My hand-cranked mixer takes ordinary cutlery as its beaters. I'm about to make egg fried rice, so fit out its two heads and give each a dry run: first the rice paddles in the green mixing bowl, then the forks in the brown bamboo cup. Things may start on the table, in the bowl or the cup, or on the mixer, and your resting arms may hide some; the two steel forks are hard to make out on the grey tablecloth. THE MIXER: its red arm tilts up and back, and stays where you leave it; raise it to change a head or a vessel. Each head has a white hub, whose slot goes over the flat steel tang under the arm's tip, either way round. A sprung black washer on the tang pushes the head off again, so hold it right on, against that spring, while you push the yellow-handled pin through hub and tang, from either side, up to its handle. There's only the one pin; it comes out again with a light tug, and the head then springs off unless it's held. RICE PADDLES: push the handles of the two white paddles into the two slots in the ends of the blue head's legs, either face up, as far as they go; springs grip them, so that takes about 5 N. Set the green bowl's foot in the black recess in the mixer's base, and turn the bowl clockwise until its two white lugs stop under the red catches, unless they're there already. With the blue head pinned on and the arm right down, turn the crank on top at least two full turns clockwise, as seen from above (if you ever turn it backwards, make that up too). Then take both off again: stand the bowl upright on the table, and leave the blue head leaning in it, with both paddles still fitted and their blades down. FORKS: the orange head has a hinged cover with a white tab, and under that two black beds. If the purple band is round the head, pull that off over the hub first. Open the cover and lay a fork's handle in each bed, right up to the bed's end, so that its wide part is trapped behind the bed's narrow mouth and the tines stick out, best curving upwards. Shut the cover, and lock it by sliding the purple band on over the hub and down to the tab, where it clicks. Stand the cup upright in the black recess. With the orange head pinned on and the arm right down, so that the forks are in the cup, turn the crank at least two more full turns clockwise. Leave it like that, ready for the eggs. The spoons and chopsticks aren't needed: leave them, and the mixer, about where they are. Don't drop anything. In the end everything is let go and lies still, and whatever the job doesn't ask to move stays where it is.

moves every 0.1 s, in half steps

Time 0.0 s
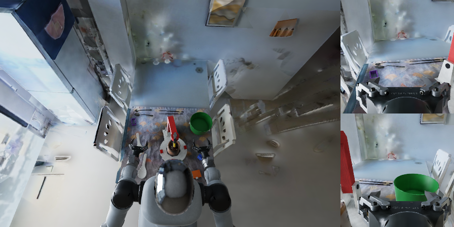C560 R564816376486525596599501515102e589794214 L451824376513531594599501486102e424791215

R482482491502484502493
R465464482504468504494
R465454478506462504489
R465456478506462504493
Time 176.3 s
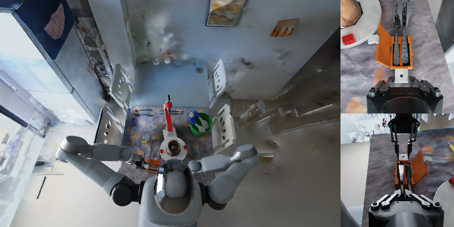C560 R492852321428568511516500599010e625756322 L462857328540591494485500401030e380714315

R498502496
R498502496
R498502498
R500502498
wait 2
R502506500500500502490
R504510498500500504490
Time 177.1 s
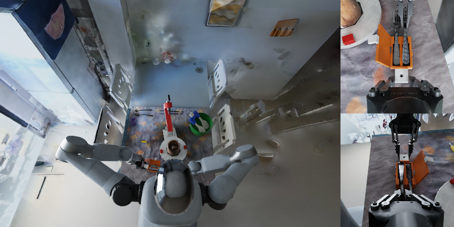C560 R492852321427567511516500599010e625757322 L462857328540591494485500401030e380714315

R506514498
R504514498500500502490
R500512500500500504490
R500514498500500504490
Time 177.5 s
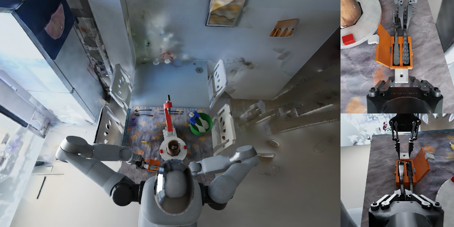C560 R492855321425565512516500599010e625758321 L462857328540591494485500401030e380714315

R502514498500500506490
R502514500500500506490
R504512500
R502504500
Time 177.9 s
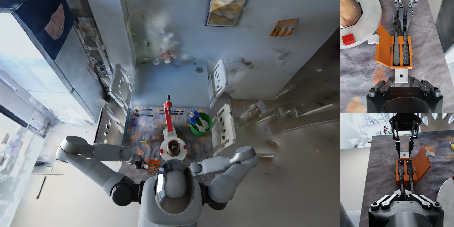C560 R492857320423563512516500599010e625760321 L462857328540591494485500401030e380714315

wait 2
R500502498
hold
R500502498500500500514
R500502500500500500508
R500502500500500500506
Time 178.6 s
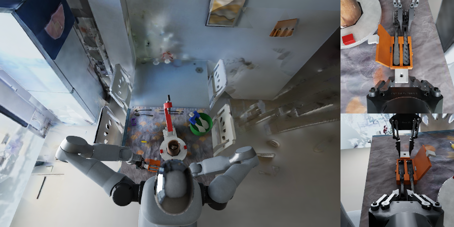C560 R492857320423563512516501599018e625759321 L462857328540591494485500401030e380714315

hold
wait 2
R496454504500500498500
R492408510
R475378533500500496509
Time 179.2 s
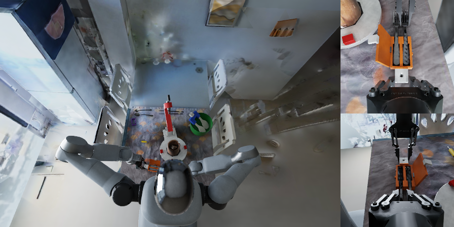C560 R492848321425565511516502599019e626755322 L462857328540591494485500401030e380714315

R470384545500500490509
R462420558503498478516
R464460558503500472512
R472480539505498482508
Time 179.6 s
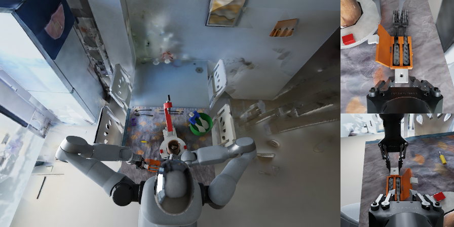C560 R486836331437577511517500599034e619747332 L462857328540591494485500401030e380714315

R478486535503498488512e442448557
R481492531497500488510e439436559
R480490539502498490507
R485496531502500490500
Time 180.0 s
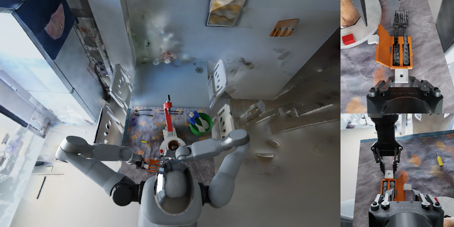C560 R483835336443582509516500599045e609739341 L462857328540591494485500401030e380714315

R485494523500500492500e455450532
R485492521e453438532
R493494522502498494500
R495498516500500492500
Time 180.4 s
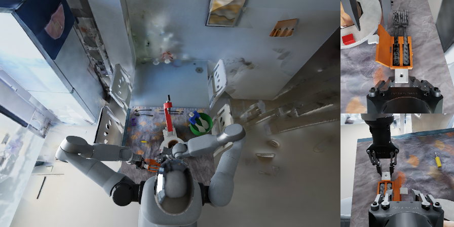C560 R480835338447584508516501599045e601731346 L462857328540591494485500401030e380714315

R491494516e461452518
R491494516502500496500e459442518
R499496514
R498498508
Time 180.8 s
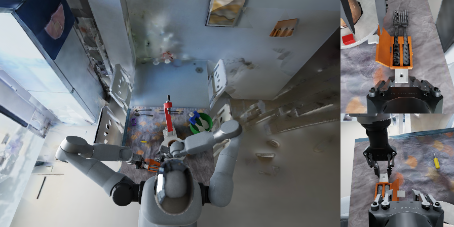C560 R479834340449585508516500599045e595725348 L462857328540591494485500401030e380714315

R502498504
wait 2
R500518502
R500540500
R500554498
